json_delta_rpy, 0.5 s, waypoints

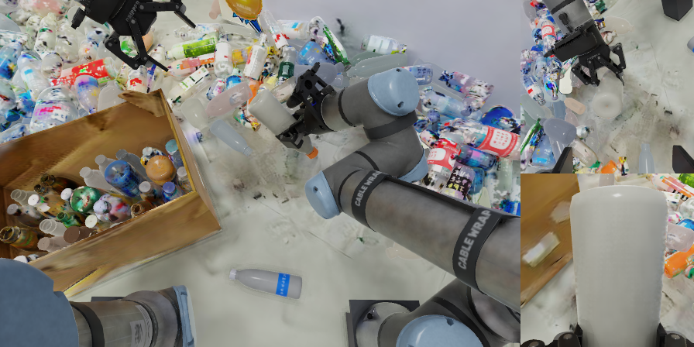R 470 -72 322, 27 52 -81, 88 -47 -1, 54. L 497 132 551, -5 -63 -78, -70 57 -42, 87. Camera 87 -17 961, 38 1 -93, 1 -100 0

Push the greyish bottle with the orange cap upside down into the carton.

{"right": {"position": {"x": 22.6, "y": 95.1, "z": 109.8}, "rotation": {"roll": 12.5, "pitch": -7.3, "yaw": 21.7}, "grip": 0.16}, "left": {"position": {"x": 3.9, "y": -16.9, "z": -0.2}, "rotation": {"roll": -1.4, "pitch": 0.5, "yaw": -0.3}, "grip": 1.00}}
